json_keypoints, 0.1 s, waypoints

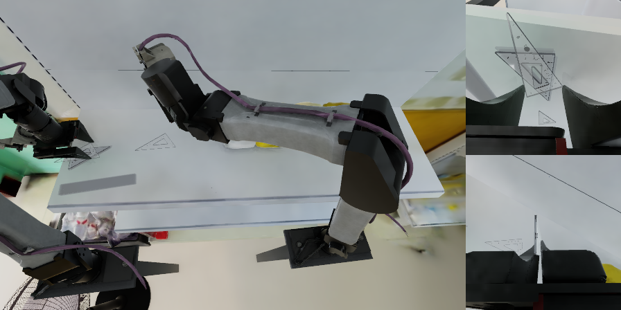R 367 84 180, 83 36 -43, 44 -89 12, 2. L 330 375 26, 0 -1 -100, 100 7 0, 57. Camera -32 -10 618, 46 -9 -88, -10 -99 5
{"right": {"points": [267.5, 41.2, 231.8, 362.1, 93.9, 179.0, 371.8, 74.6, 181.5]}, "left": {"points": [329.7, 376.3, 146.5, 368.0, 377.7, 26.5, 291.4, 372.4, 26.5]}}

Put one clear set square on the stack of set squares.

{"right": {"points": [268.2, 42.2, 232.5, 363.4, 93.9, 180.0, 372.3, 76.1, 182.4]}, "left": {"points": [330.5, 374.9, 146.5, 379.9, 377.9, 26.2, 279.8, 370.9, 26.8]}}
